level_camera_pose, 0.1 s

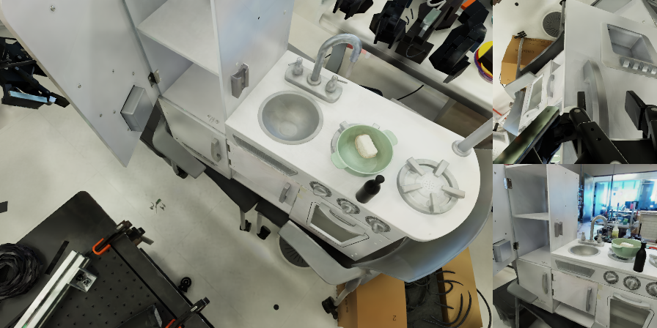R -355 498 388, 53 85 7, -12 0 99, 45. Camera 937, 0 91 42, 100 0 0
R411625347553585507488500599045

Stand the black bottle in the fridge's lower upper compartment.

R408621334543589511474501596045
